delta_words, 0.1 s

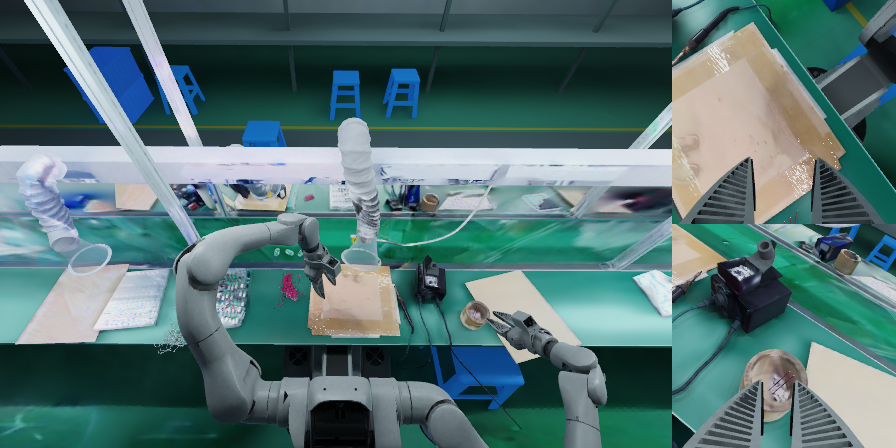R 596 1071 431, -20 70 68, 84 -24 49, 29. L -27 1023 522, 21 97 -15, -57 0 -82, 60. Camera 1214, 0 77 64, 100 0 0

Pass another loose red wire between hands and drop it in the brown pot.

done
